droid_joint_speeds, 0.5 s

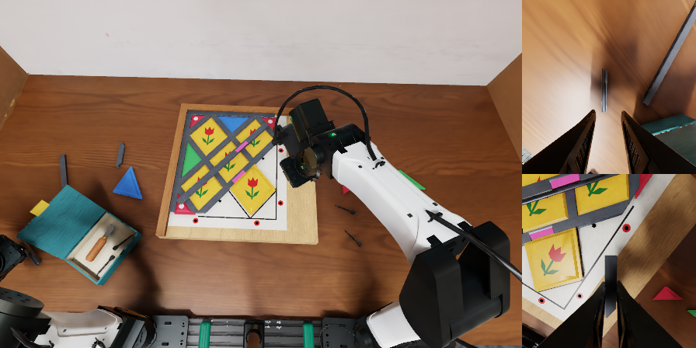R joints 25 99 77 -49 -3 -9, 356 -88 127, 27 18 -95, 54 -84 -1, 14. L joints 69 94 56 -36 15 18, 156 550 70, 32 17 -93, 74 -66 14, 33. Camera 48 -1 751, 43 -1 -90, 1 -100 2

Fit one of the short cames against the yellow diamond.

[0.10, 0.14, 0.07, 0.05, 0.00, 0.00, 1.00, 0.00, 0.00, 0.00, 0.00, 0.00, 0.00, 0.64]
